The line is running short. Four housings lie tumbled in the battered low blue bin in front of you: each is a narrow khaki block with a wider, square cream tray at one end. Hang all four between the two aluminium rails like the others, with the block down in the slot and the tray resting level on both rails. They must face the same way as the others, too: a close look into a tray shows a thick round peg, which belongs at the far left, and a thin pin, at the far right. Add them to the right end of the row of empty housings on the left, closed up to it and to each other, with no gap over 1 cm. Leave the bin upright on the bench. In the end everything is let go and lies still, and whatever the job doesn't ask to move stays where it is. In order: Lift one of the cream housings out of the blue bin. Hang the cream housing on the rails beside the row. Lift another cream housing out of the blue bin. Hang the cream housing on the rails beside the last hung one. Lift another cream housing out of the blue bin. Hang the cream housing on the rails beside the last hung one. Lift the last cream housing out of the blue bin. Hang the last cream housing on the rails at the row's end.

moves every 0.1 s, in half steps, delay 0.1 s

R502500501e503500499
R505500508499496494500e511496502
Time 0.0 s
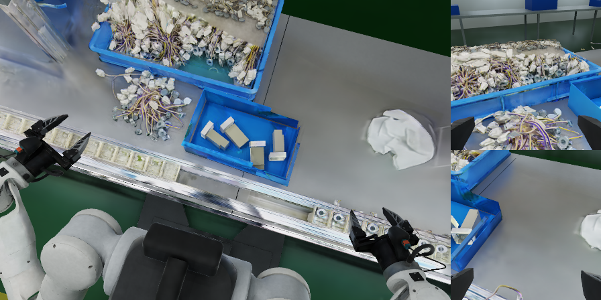C576 R593718262491559580599501511080e551707155 L403716321560528575578501437080e394717202

R510500518499492490500e525492506
R515502529498490484500e537488509
R518502538497486479500e546482513
R517502547496480476500e557478518
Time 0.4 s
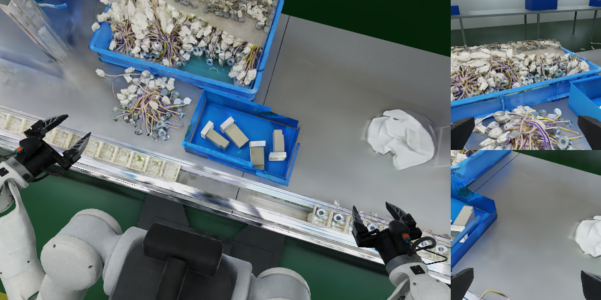C576 R595718266492560579598492516080e556705157 L403716321560528575578501437080e394717202

R519502555497478472500e565472525
R517498566497474467500e570466531
R513498575497470465500e577460540
R508498584498466463500e580454549
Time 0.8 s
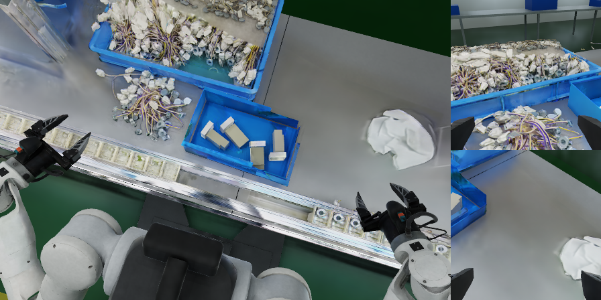C576 R600718278493563577591472531080e569700162 L403716321560528575578501437080e394717202

R500500593497462460500e579450558
R491500599498460458500e578444567
R478498605499456457500e575438576
R468502605498452456500e570434588
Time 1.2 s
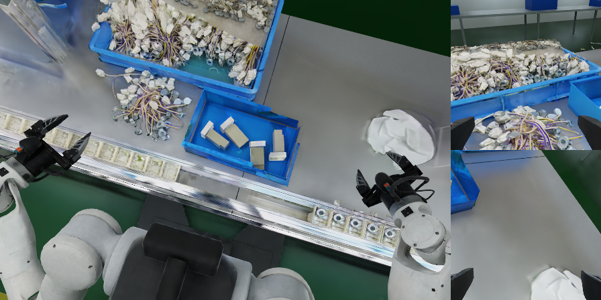C576 R600717296492565575568448552080e584690174 L403716321560528575578501437080e394717202

R454508606498446456500e562430597
R441512603498444456500e552428605
R430518598496442455500e540428611
R417528589495438456500e530428617
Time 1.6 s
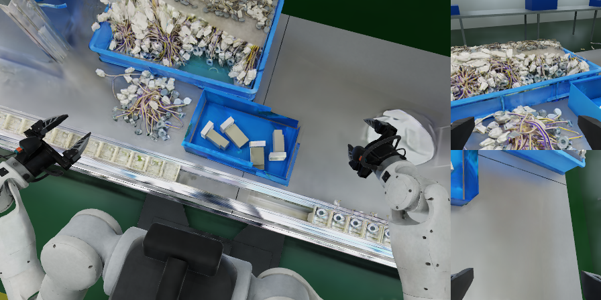C576 R592718317486568572524432569080e595676192 L403716321560528575578501437080e394717202

R405544577492436461500e516430620
R408532569494436461500e503426621
R408526562494434461500e489428621
R406544542489434462500e477434621
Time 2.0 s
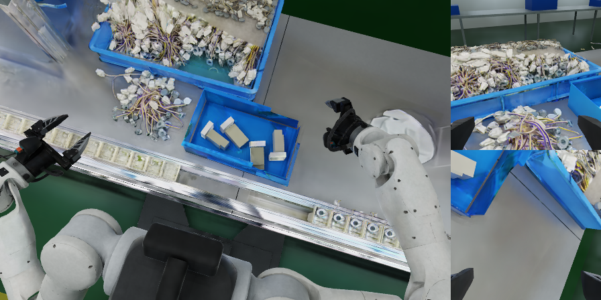C576 R574726332476576560473436571080e598663215 L403716321560528575578501437080e394717202

R410548530488436464500e466440616
R416554515484438466500e456446609
R426554505483440468500e447452604
R437554495482444469500e440456597
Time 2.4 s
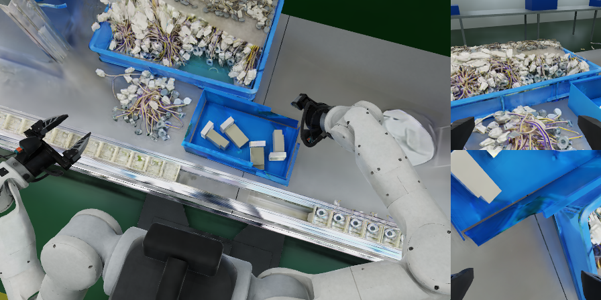C576 R557735337473587541430453554080e591651237 L403716321560528575578501437080e394717202

R447550487479448470500e437462588
R456544484479450470500e433468578
R465538485482454472500e433474571
R474534481481460474500e435480560
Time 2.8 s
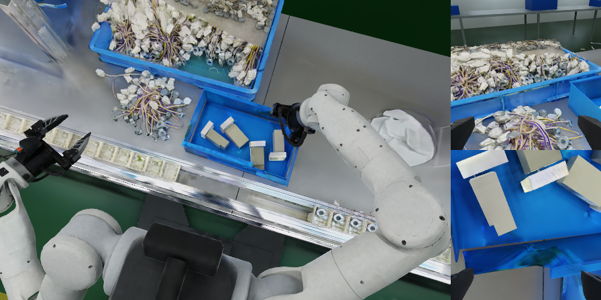C576 R548745334481596519407476528080e579644254 L403716321560528575578501437080e394717202

R481526481482466476500e439484551
R486522484484472480500e444488543
R493518486486476481500e451492535
R495512490489480484500e459494526
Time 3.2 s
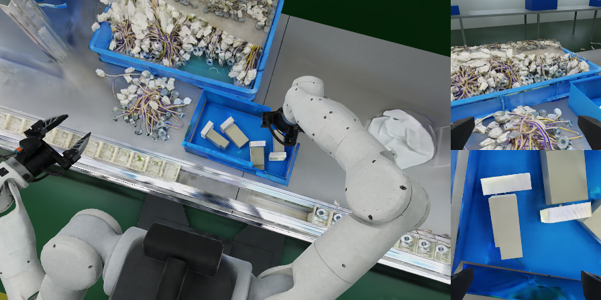C576 R544750330493600504401493508080e568641263 L403716321560528575578501437080e394717202

R497508493492486490500e471496519
R499506494494492494500e482498510
R501504498e492500505
hold
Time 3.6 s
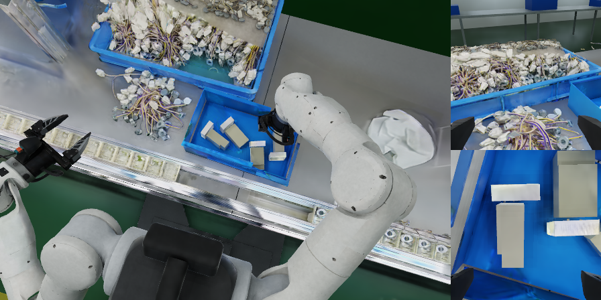C576 R544751329499600499400499500080e563640267 L403716321560528575578501437080e394717202

hold
hold
hold
R506512499500502500468
R508522498500502500468
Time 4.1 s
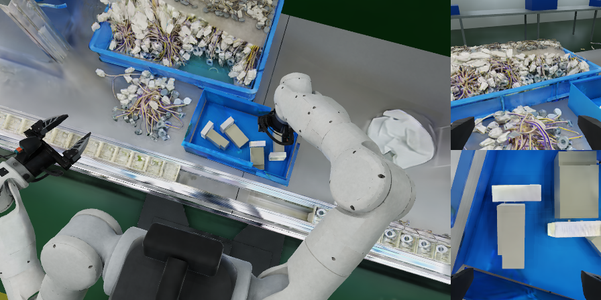C576 R544752328500600499400500499073e563641267 L403716321560528575578501437080e394717202

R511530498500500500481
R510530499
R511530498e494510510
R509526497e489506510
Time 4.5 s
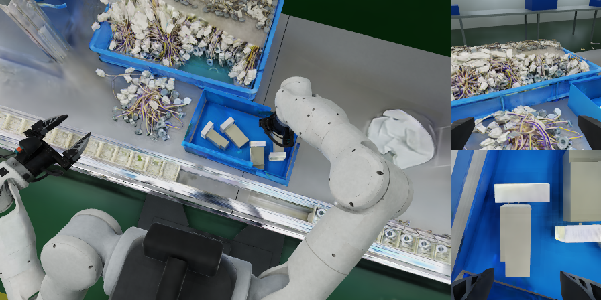C576 R545757328499600499400499499049e563644268 L403716321560528575578501437080e394717202

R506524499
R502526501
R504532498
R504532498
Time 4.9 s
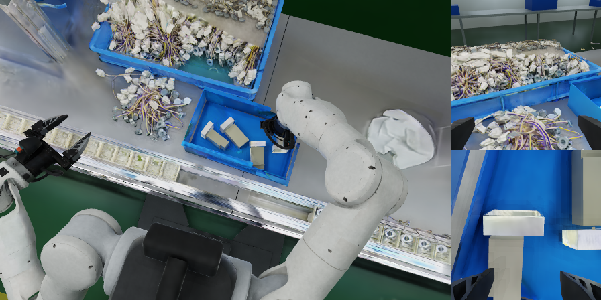C576 R547762328500600499400500500049e562646270 L403716321560528575578501437080e394717202

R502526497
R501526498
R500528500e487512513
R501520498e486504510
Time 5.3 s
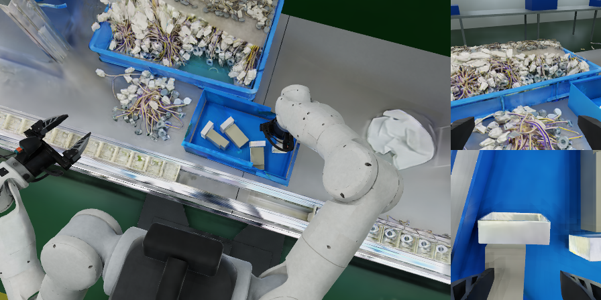C576 R547767328499600499400499500049e562649272 L403716321560528575578501437080e394717202

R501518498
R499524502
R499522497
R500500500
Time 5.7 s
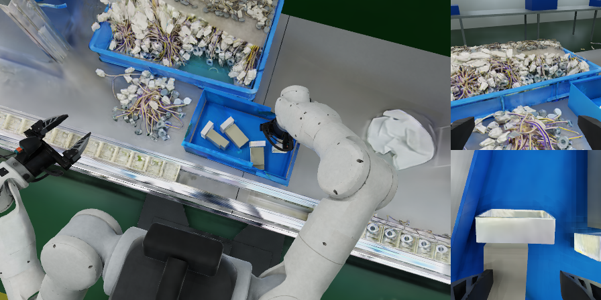C576 R547769329500600500400500500048e560650273 L403716321560528575578501437080e394717202

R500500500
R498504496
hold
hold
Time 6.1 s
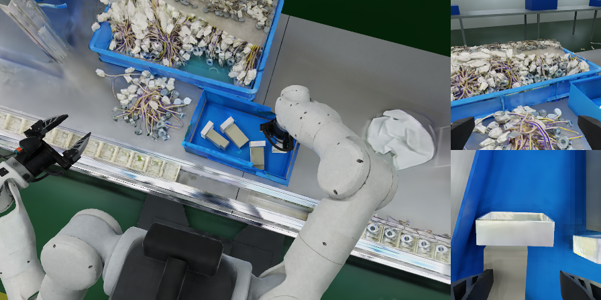C576 R547769329500600499400500500048e560649273 L403716321560528575578501437080e394717202

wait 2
R501484503
R501470503
R513462520503506499509
R525464535504512498509
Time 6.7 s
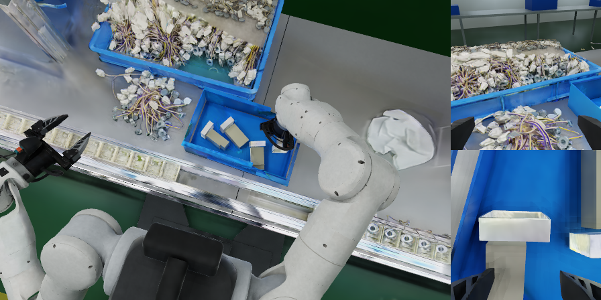C576 R547765329500600499400500500050e560648272 L403716321560528575578501437080e394717202

R522478526504508498506
R509494508
hold
hold
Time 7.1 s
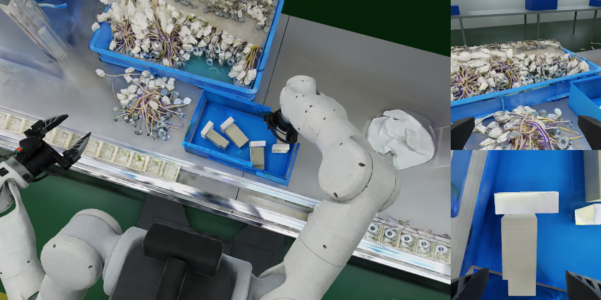C576 R550762333501600501400500504057e560647272 L403716321560528575578501437080e394717202

R503512499
R503524499497500501500
R502530497
R500532496
R501532498
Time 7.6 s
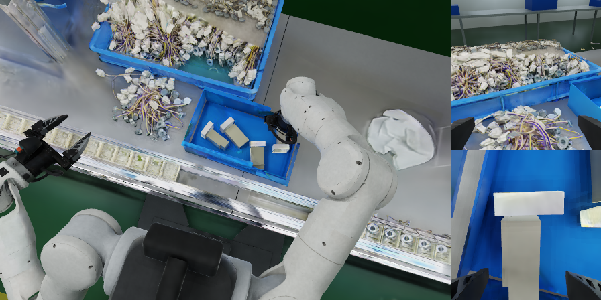C576 R550765333500600500400500505057e560650273 L403716321560528575578501437080e394717202

R501532498
R499532497e484514514
R499534497e481512514
R498532499
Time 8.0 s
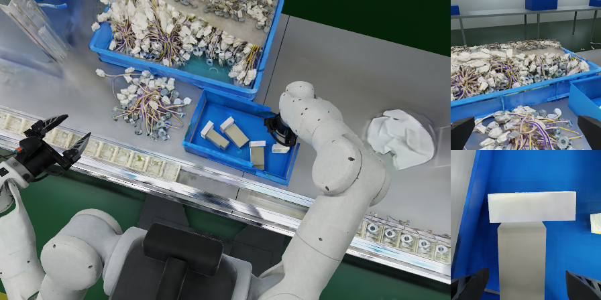C576 R551771333500600500400500505057e559653275 L403716321560528575578501437080e394717202

R498520499500500500462
R499510497500500500462
R501502498500500500475
R501502498500500500488
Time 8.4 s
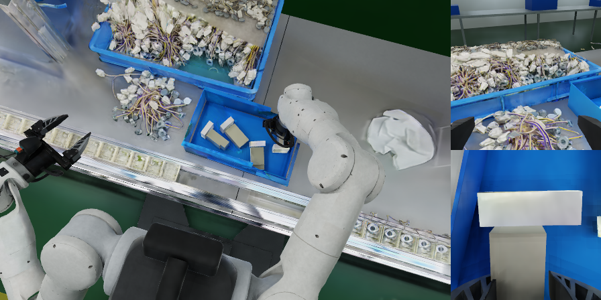C576 R550774333500600500400500505032e557654276 L403716321560528575578501437080e394717202

R501502498500500500488
R501502498500500500488
R499458497
R499414497
R503392509507500500490
R504396512513500501490
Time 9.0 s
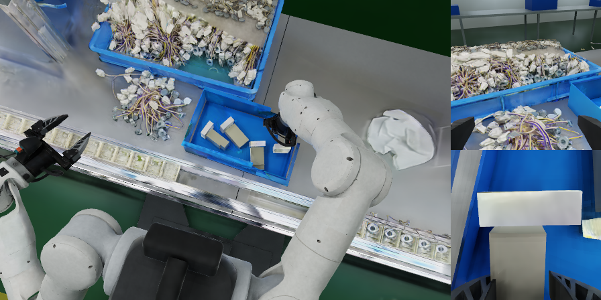C576 R550765332500600499400500504032e558648273 L403716321560528575578501437080e394717202

R500400507515500503490e502424456
R500400507515502503490e497426453
R503436507509500501490
R503474507
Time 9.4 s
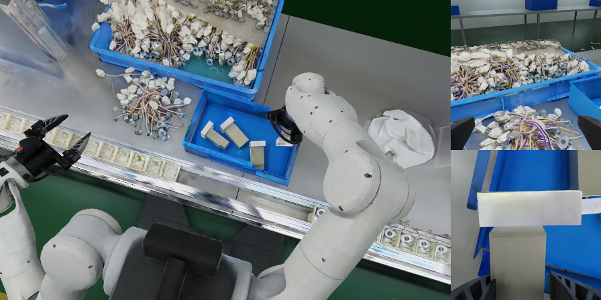C576 R550747333499600508400499504032e558635266 L403716321560528575578501437080e394717202

R503496499
hold
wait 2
R500500500500548504490
R500500500499596509490
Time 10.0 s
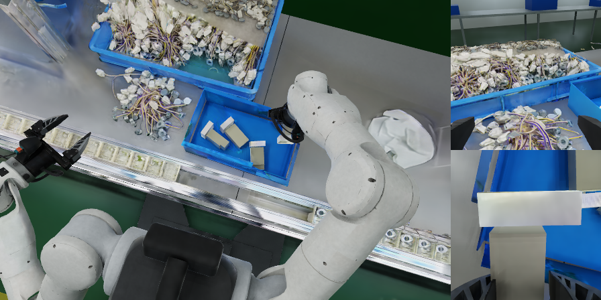C576 R550746333498600509401497510032e558633265 L403716321560528575578501437080e394717202

R500498500497614508490
R501498498496622507490
R500498496495626508490
R498500496496626509490
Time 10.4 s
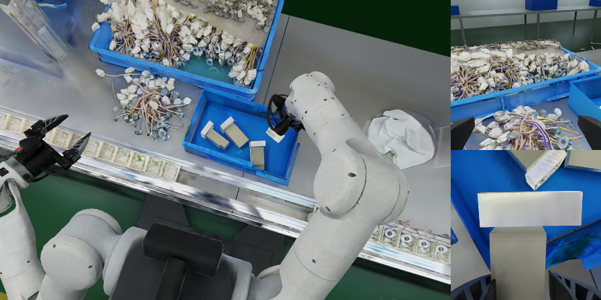C576 R550746333498600509434492575032e553631266 L403716321560528575578501437080e394717202

R499500497498572506490
R496500500499514502490
hold
hold
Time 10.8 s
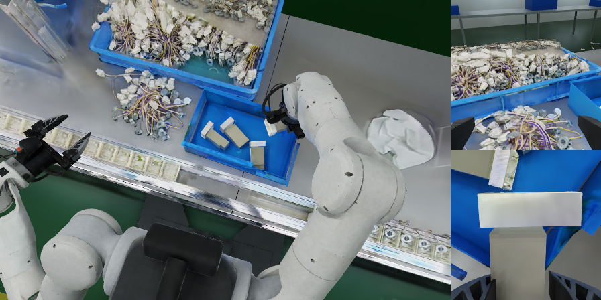C576 R551745333499600509472491596032e553631266 L403716321560528575578501437080e394717202

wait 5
R471492508501500510490e504502500
R396466528501496532490e512508500
R316422550504492557490e519514500
R277372559507488574490e524518499
R292334547510484578490e527518498
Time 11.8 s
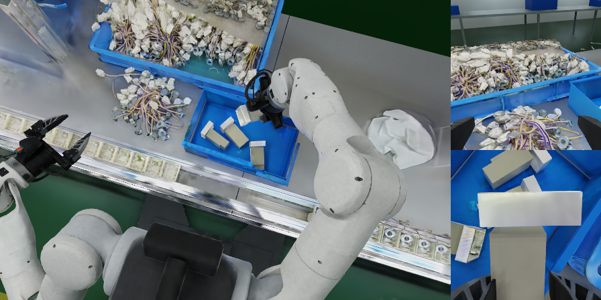C576 R522734340470595509471482594032e554633266 L403716321560528575578501437080e394717202

R341332533511486569490e525516497
R412382519508490543490e518510497
R471452508504496517490e510506499
R499492502
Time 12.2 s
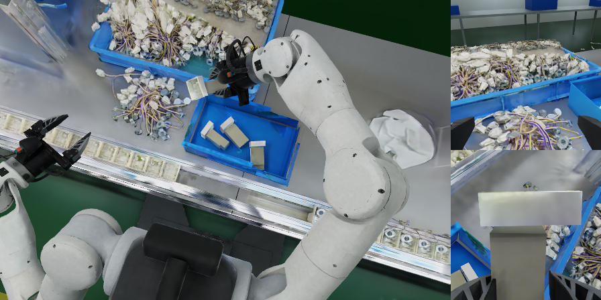C576 R493706345435575509473465590032e558635266 L403716321560528575578501437080e394717202

hold
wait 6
L501500506501500503500e498500503
L507504519503502507500e489502514
L516506539505504515500e479506529
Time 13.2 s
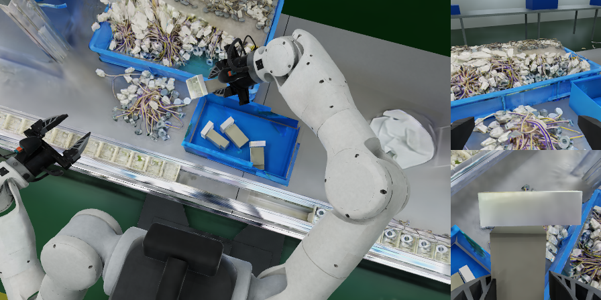C576 R494705345434574509473465590032e559636266 L403717321560529575578502437080e393717203

L524506558509508523500e468506546
L535500575514510530500e458506561
L543494589517510537500e452502574
L550480599524512544500e448496585
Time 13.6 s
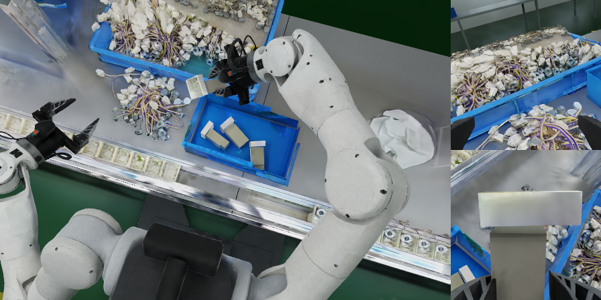C576 R494705345434574509473465590032e559636266 L407718335557535575573522435080e387718213

L561464605531514551500e446486596
L569446606540516556500e447476604
L581426604548518562500e450462608
L591408594554518563500e453446610
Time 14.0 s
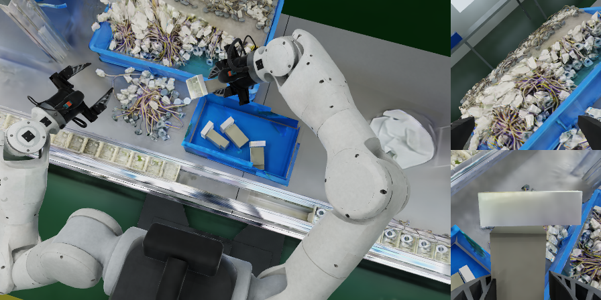C576 R494705345434574509473465590032e559636266 L418709357548536580550563441080e376714233

L604392579562522566500e458430606
L612382558568524568500e464416600
L622380536571528567500e472402591
L629388509572532570500e480390580
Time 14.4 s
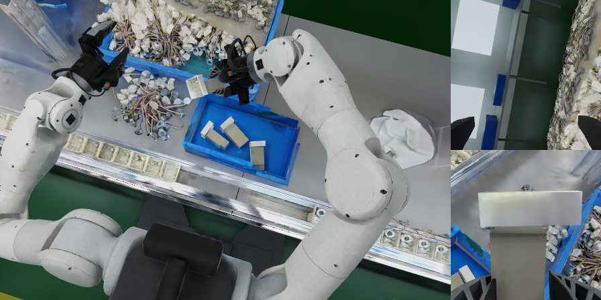C576 R494705345434574509473465590032e559636266 L438686373546519587503597477080e368699253

L627404487572534570500e487382565
L624428466567536569500e496376547
L612456451563538569500e502374530
L598488440557538570500e509380515
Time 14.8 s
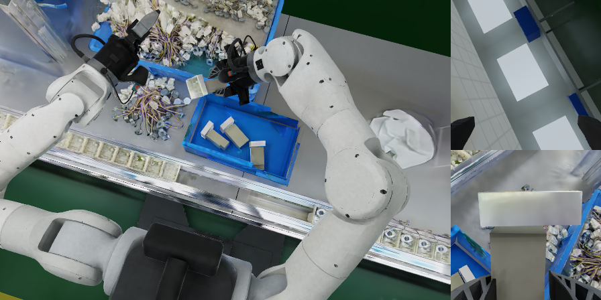C576 R494705345434574509473465590032e559636266 L464667369562502578456583533080e365674265

L569510440549536567500e514382497
L545528441542534565500e519390486
L518544450534528562500e521400475
L497552457527524558500e524412470
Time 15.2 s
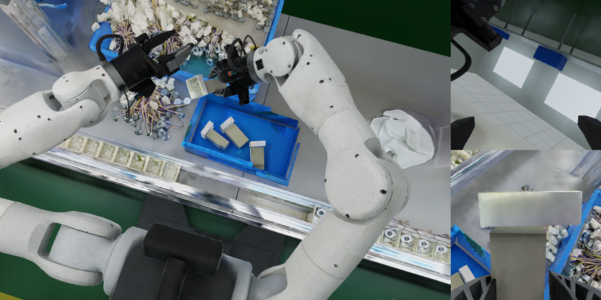C576 R494705345434574509473465590032e559636266 L478670356578512561440538570080e368652266

L482550465520520551500e523426467
L472546473513514542500e521440468
L470538481511510535500e518454471
L474528485507506526500e514468478
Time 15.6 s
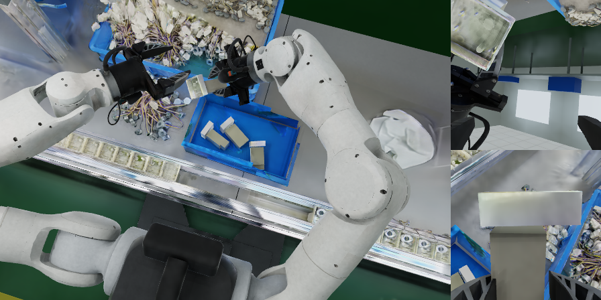C576 R494705345434574509473465590032e559636266 L474680349579532553443506582080e373637260

L484516492503504514500e509482487
L493508496e503492495
L497502501
hold
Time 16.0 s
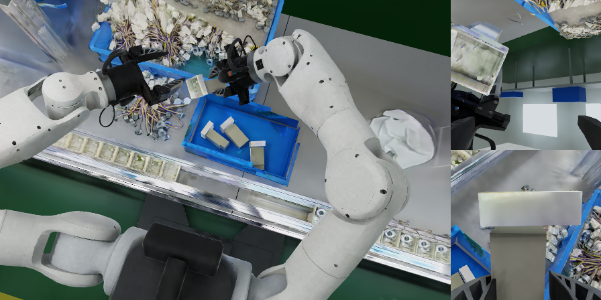C576 R494705345434574509473465590032e559636266 L472683347577538551445500583080e375633257

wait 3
L509510489507506514500e514478500
L531538463525524547500e552436505
L554566435535542568500e583410511
L550564437525538554500e577428514
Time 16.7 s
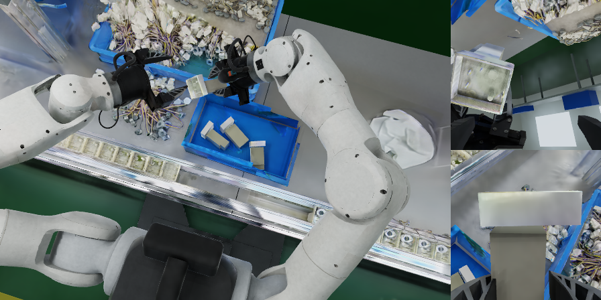C576 R494705345434574509473465590032e559636266 L475687343573548548457478588080e380626257

L527536465508518524500e538468510
L508510491501504506500
hold
hold
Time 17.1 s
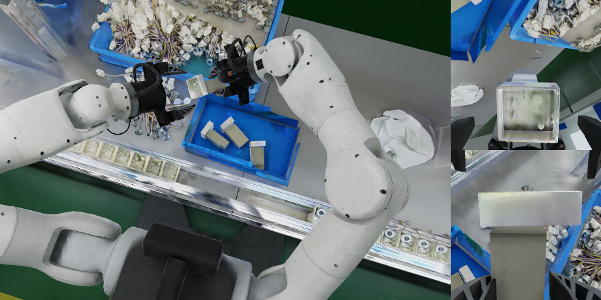C576 R494705345434574509473465590032e559636266 L480694337570557543473465590080e389618260

hold
L512510508e507500519
L533526523e520504553
L538530527497502501500e522506562
L521518511e513506535
L505506503
